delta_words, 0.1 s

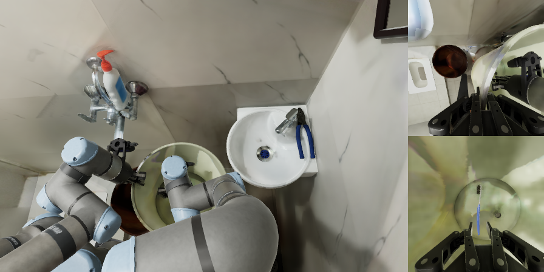R -217 998 146, -17 97 -14, 98 18 1, 40. L -323 855 181, 19 98 -7, 98 -19 -5, 13. Camera 901, -10 92 38, 99 11 0

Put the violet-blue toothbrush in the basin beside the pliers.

R left 12 down 48 near 11 cw 1 tipright 3 open 1 L right 0 close 13
